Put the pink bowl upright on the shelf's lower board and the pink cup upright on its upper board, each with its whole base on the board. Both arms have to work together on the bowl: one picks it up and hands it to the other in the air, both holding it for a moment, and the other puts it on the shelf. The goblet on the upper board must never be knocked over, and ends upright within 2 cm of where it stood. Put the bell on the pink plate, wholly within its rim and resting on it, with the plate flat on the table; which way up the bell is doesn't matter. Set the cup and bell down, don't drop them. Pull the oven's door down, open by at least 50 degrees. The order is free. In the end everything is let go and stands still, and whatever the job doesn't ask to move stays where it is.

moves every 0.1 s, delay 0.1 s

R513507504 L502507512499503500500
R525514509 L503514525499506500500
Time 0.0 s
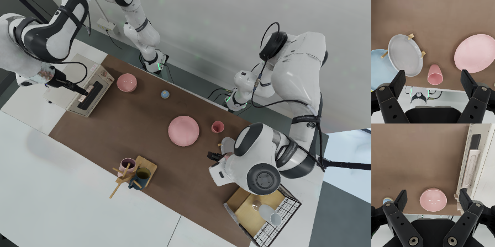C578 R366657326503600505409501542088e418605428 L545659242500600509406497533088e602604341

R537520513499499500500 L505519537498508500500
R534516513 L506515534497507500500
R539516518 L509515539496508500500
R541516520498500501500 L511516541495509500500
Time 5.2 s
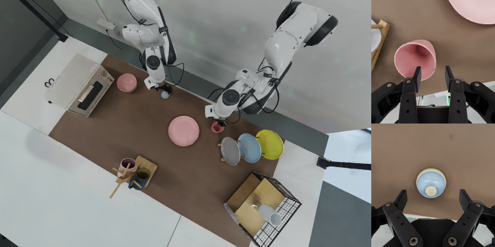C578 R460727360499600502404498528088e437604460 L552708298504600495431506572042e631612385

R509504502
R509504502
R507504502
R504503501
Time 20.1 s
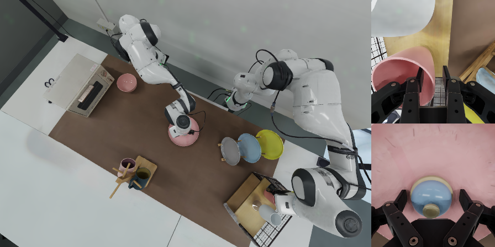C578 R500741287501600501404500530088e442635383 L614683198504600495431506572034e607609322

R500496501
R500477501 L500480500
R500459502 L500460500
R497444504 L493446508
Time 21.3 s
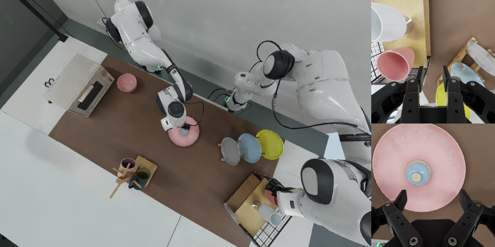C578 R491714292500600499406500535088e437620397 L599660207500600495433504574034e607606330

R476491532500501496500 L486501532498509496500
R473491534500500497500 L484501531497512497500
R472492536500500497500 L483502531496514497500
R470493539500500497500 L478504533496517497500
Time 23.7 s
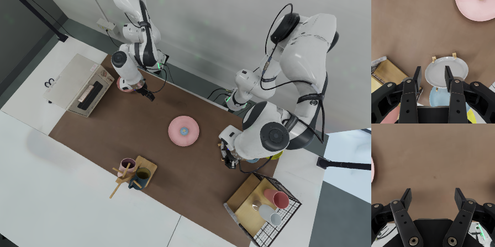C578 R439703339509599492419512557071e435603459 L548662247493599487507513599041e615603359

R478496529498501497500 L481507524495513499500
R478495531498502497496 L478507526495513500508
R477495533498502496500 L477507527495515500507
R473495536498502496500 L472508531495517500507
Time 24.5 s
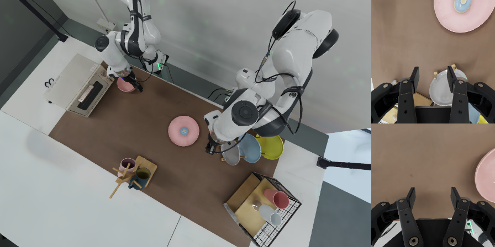C578 R422702354512599489425516564061e437608476 L530664260490598485534518592049e617603362

R478496529498502497500 L481507523496513501500
R477496531497502498494 L480507524496513501500
R475496532497503498494 L479507524497515501500
R469497535497503498494 L476507527496517501500
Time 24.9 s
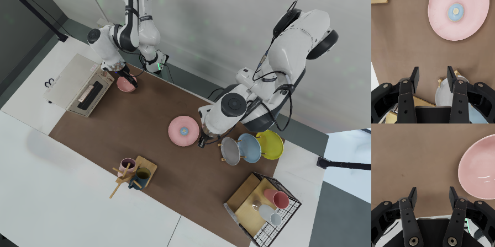C578 R414702362515598486430520568055e440611483 L522665266487598484547520586049e617603362

R475497529 L482506521497513501500
R473498531498501500500 L480507522497513501500
R471499533499501501500 L478507523497514501500
R466500536 L472508525496517501500
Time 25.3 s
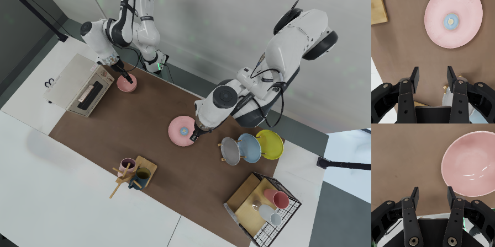C578 R406701369517597483434524571052e443615488 L515666272485598484558522578049e617603362

R473500530 L478508520497513501500
R473501530499500501500 L476509520497514500500
R472503531 L473510520497515500500
R467505535499500501500 L467511523497517500500
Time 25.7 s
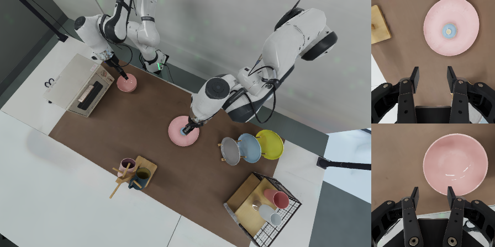C578 R397702377517597482436525573052e446617491 L507666279482597484569524569049e617603362

R475503529 L473511518498513500500
R475507529499500501500 L482510510499508500500
R474511529499501501500 L491508502499504500500
R472515530499502501500 L496505498
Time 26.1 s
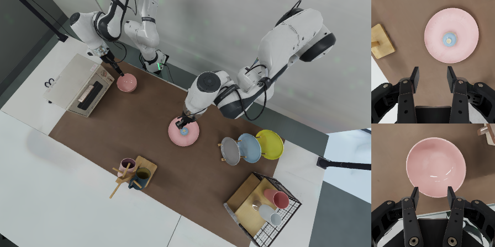C578 R389704385518597481439526575052e448618491 L501668285480597485576525560049e616603361

R476513526 L497504498
R482516518 L497504498
R487518510499499502500 L498504498
R490520506 L498504499
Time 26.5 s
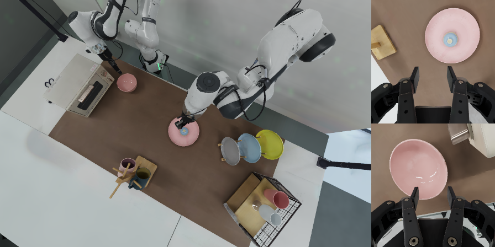C578 R383709391519596479442528577052e450619491 L500668284480597484577526559049e615603360

R491519505 L499504499
R491518505 L500502500
R490515505501498502500
R489514505
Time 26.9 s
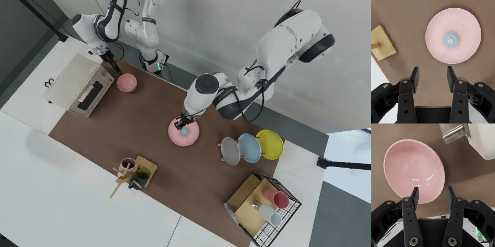C578 R383713392519596478442529576052e450619491 L499669284480597485577526558049e615603360

R489514505
R488514505
R489513505502499502500 L502500500
R489510505502498502500 L502500500
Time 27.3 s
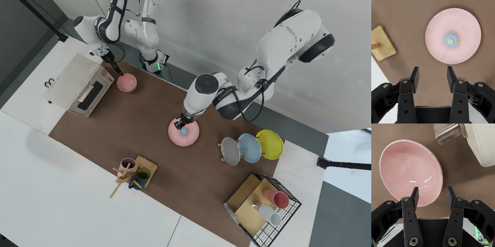C578 R382716392519596477443530577052e449618491 L499669284480597485577526558049e615603360

R490508504502498502500 L502499500
R490505504502498502500 L502499500
R491504504502498502500 L502499500
R491504504502498502500 L502499500
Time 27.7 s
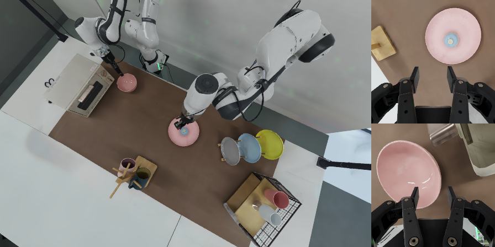C578 R382717392519596477443529577052e449617490 L499669284480597485577526558049e615603360

R491504504502498502500 L502499500
R492504503 L502499500
R494502502 L502499500
R496501501 L502499500
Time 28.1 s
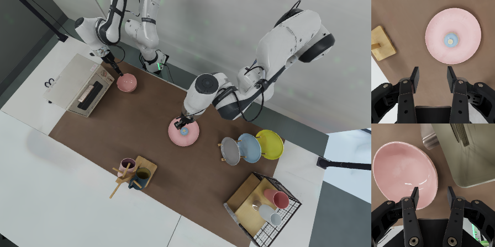C578 R380718393518596478442528576052e449617489 L499669284480597485577526558049e615603360

R498499500 L502499500
R498497499 L502499500
R499496499
R499497499
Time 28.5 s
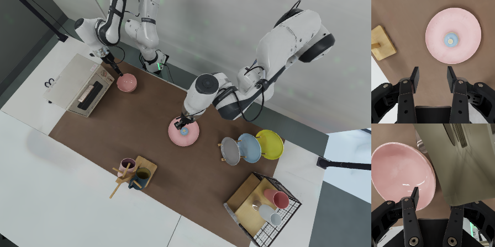C578 R380719393517596479441527576052e448616488 L499669284480597484577526558049e615603360

R501498500
hold
R502500500
R502500500
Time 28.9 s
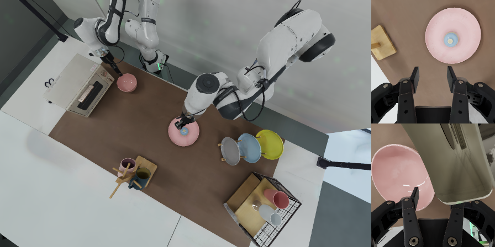C578 R379718393517596479441527576052e448616488 L500669284480597484577526558049e615603360

hold
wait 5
R503509498500501500500
R505519496500503501500
R507526494501503501500
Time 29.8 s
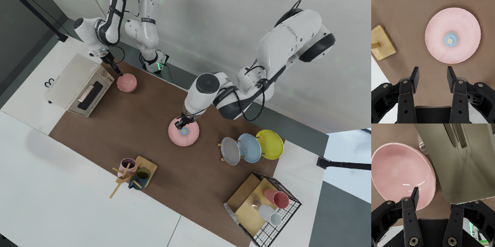C578 R380719393517596480441527576052e448616487 L500669284480597484577526558049e615603360

R508531493501504501500
R508529492500503501500
R508525492
R507517492
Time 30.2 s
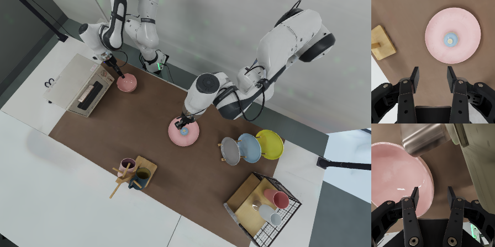C578 R380726393516597482442524578052e446613484 L500669284480597484577526558049e615603360

R506510493498503500500
R505506493498503499500
R505503493497503500500
R505503493497502500460
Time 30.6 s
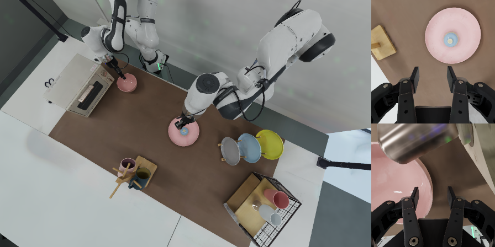C578 R381728393516597482442523578052e444612483 L500669284480597484577526558049e615603360

R505503493497502500460
R506503494497502499460
R505502496498501499465
R503501498498501499481
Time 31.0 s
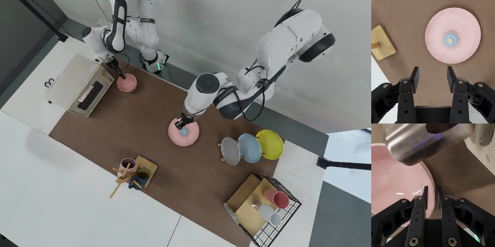C578 R381729392515597481443524578016e444612483 L500669284480597484577526558049e615603360

R501499499499501500489
R501499500499500500494
R502500500500500500494
R502500500500500500494
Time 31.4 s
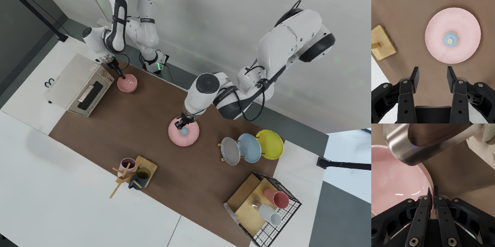C578 R382729391515597480444525579006e444612483 L500669284480597484577526558049e615603360

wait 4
R503485498
R505470496
R506455494
R502455493
R505454485498498501495
R511457479498495500495
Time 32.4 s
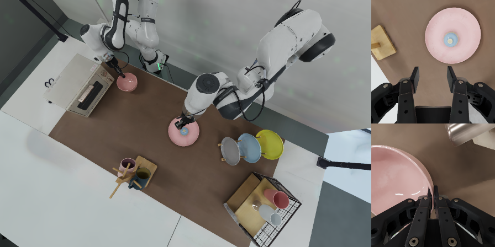C578 R384722390516597481444525579006e446614486 L500669284480597484577526558049e615603360

R516457473499493500495
R512465478500494500495
R513468474500495500495
R515472471500495500495
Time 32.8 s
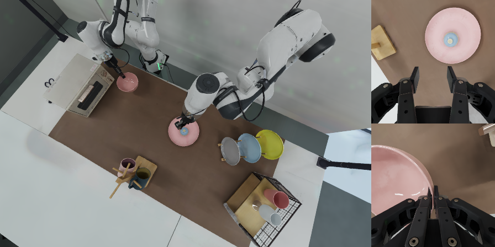C578 R389714383517596480439526575006e446616489 L500669284480597484577526558049e615603360

R519472466501494500495
R514477472502495500495
R514480470502496500495
R514482466502496500495
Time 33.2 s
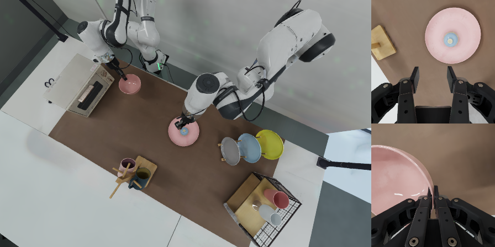C578 R396708375518596479435527571006e443615489 L500669284480597484577526558049e615603360

R517483461503496500495
R512486466503497500495
R513488462503496500495
R513489459502494500495
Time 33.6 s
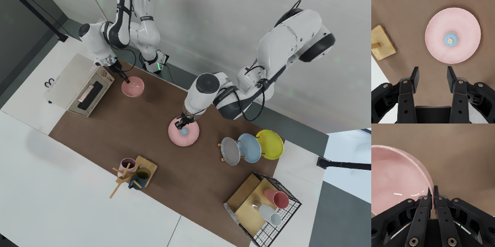C578 R403704367519596480433527569006e440613486 L500669284480597484577526558049e615603360

R516488454502493500495
R511490460502495500495
R513490458502494500495
R514491456501493500495
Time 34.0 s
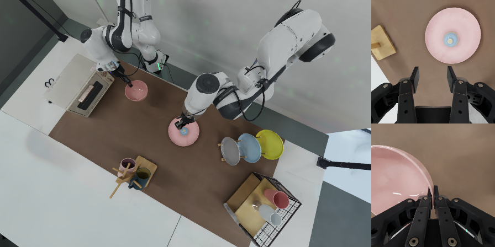C578 R410702359520596482429527565006e436609480 L500669284480597484577526558049e615603360

R518490452501491500495
R513492459501493500495
R514492457501493500495
R515493454501493500495
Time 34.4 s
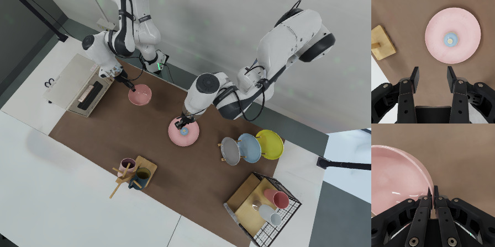C578 R416700349521596483424527559006e433606472 L500669284480597484577526558049e615603360

R518492450501492499495
R514493457501493499495
R514494455501493499495
R515495453501492500495
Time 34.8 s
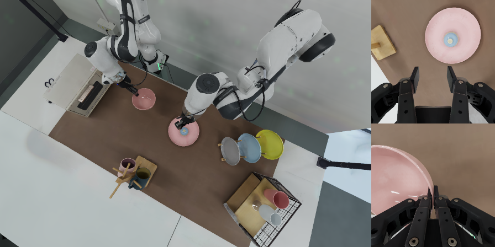C578 R423699340522596485421527555006e431604464 L500669284480597484577526558049e615603360

R519494449501491500495
R515495456501493500495
R516496455501493499495
R516496453501493499495
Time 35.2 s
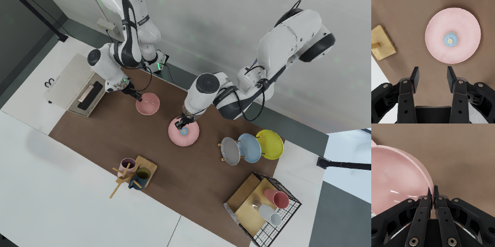C578 R430697331523596487417526549006e429602454 L500669284480597484577526558049e615603360

R519495450501492499495
R514496457501493499495
R516496456501492499495
R516496455501492499495
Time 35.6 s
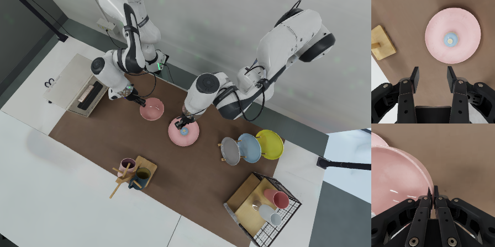C578 R437696321524596487414527544006e429602445 L500669284480597484577526558049e615603360

R519495451501490499495
R514496459502492499495
R514497457502490499495
R514498455502489500495
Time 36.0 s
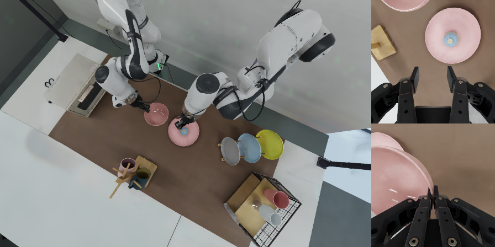C578 R444694311525596488412528538006e429603435 L500669284480597484577526558049e615603360

R516497450502488500495
R511498457502490501495
R510499455502490501495
R510499454501490502495
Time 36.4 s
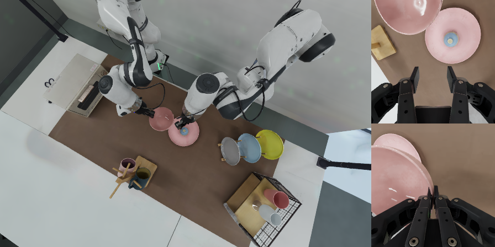C578 R452693302528596491410529532006e429605425 L500669284480597484577526558049e615603360

R511498450501490502495
R506500457501492503495
R506501455501493503495
R506501453501494503495
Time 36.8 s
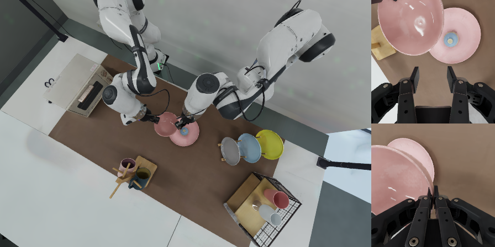C578 R460692292529595492408530525006e429608415 L500669284480597484577526558049e615603360

R509500450501495503495
R504500457501496504495
R502502459502498504495 L496514497
R499504462502499504495 L493529495
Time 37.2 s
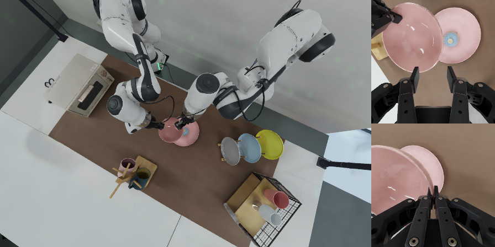C578 R467690283530595493407531521006e430613406 L500669284480597484577526558049e615603360

R495504467502500503495 L493533495
R490504473501500503495 L493538495
R486504480501500504495 L495536497
R483504485501500504495 L497528498
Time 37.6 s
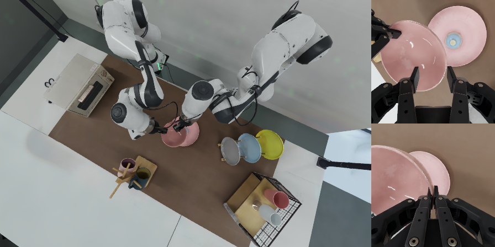C578 R471691277530595494407531521006e431617400 L497677282480597485577525558049e612603357

R482503488501500504495 L499524500
R483503489501500503495 L500521500
R485500489 L501521500
R486498490 L502521500
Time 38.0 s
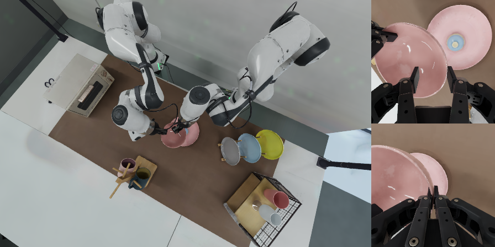C578 R469692277528596495406529521006e431618398 L495683281480597485577526558049e609603356

R488497490 L502519500
R492498493 L502515500
R496500496 L502513500
L502512500
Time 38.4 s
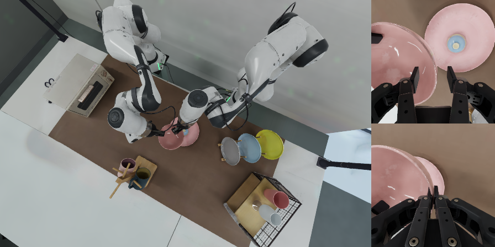C578 R466691274527596495406528521006e431620396 L494687280480597485578525558049e608603354

R502502501 L502511501
R502501502 L503509501
R501500502 L504507502
L504505502
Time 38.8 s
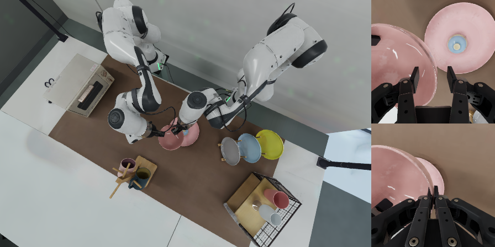C578 R466691274527596495406528521006e431620395 L494690280480597485578525558049e607603354

L504504502
L504503502500499501460
L504504502500499501460
L504503502500499500460
